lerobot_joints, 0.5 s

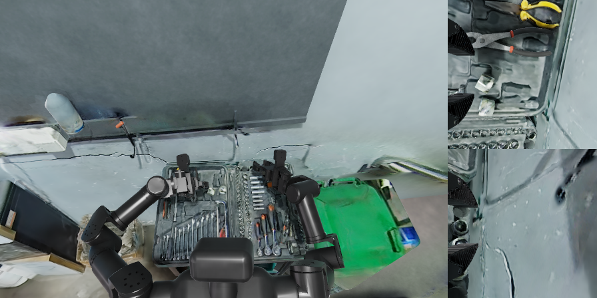R joints -26 -28 10 -97 -56 56 -14, 633 -203 303, 77 30 -57, 18 -95 -25, 48. L joints -58 43 -60 -101 137 33 71, 502 98 317, 36 -22 -91, 6 -96 26, 51. Camera -85 -8 1469, 57 -1 -82, -4 -100 -1
{"right_j1.pos": -26.3, "right_j2.pos": -27.6, "right_j3.pos": 10.4, "right_j4.pos": -97.0, "right_j5.pos": -56.3, "right_j6.pos": 55.8, "right_j7.pos": -14.0, "right_grip.pos": 46, "left_j1.pos": -58.3, "left_j2.pos": 43.5, "left_j3.pos": -60.0, "left_j4.pos": -101.5, "left_j5.pos": 136.7, "left_j6.pos": 32.6, "left_j7.pos": 70.9, "left_grip.pos": 49}

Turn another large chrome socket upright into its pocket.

{"right_j1.pos": -12.4, "right_j2.pos": -30.8, "right_j3.pos": 0.2, "right_j4.pos": -108.3, "right_j5.pos": -63.5, "right_j6.pos": 49.5, "right_j7.pos": -6.0, "right_grip.pos": 46, "left_j1.pos": -64.2, "left_j2.pos": 38.3, "left_j3.pos": -67.3, "left_j4.pos": -94.3, "left_j5.pos": 132.9, "left_j6.pos": 40.4, "left_j7.pos": 68.0, "left_grip.pos": 49}
